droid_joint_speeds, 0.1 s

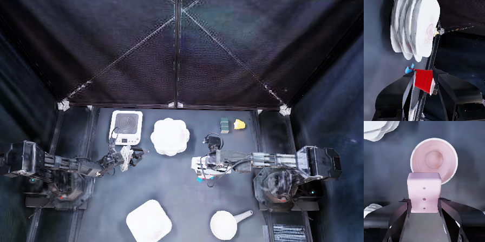R joints -5 -6 16 -2 74 91, 33 -124 192, 5 11 -99, -9 -99 -12, 35. L joints 12 -10 69 -29 -39 -80, 134 132 124, 46 -80 -38, 28 -28 92, 22. Camera -236 5 1243, 43 -3 -90, 1 -100 3

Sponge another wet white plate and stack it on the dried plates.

[0.00, 0.00, 0.00, 0.00, 0.00, 0.00, 1.00, 0.11, 0.08, -0.06, 0.06, -0.03, -0.01, 0.64]
